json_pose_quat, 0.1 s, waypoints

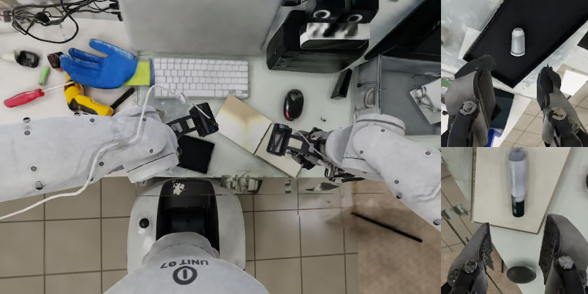R 319 -294 109, 2 10 -100, 95 -31 -1, 43. L 329 38 105, 4 -11 -99, -91 -40 1, 35. Camera 302 -6 724, 3 -13 -99, 0 -99 13
{"right": {"position": [0.319, -0.294, 0.109], "rotation": [0.032, -0.808, -0.587, -0.038], "gripper": 0.043}, "left": {"position": [0.329, 0.038, 0.105], "rotation": [0.035, 0.837, -0.545, 0.048], "gripper": 0.035}}

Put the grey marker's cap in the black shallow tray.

{"done": true}
